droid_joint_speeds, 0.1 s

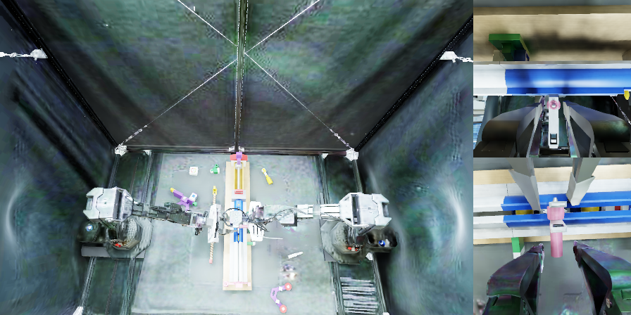R joints -6 5 22 3 43 -7, 33 -56 106, -1 28 -96, 100 2 0, 30. L joints 6 6 45 14 -21 170, 30 4 100, 0 -85 -52, 100 0 0, 26. Camera -208 17 1216, 45 -1 -89, 2 -100 2

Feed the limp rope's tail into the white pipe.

[0.00, -0.10, -0.01, 0.00, 0.11, 0.00, 0.49, 0.03, -0.17, 0.12, 0.11, 0.05, -0.09, 0.58]
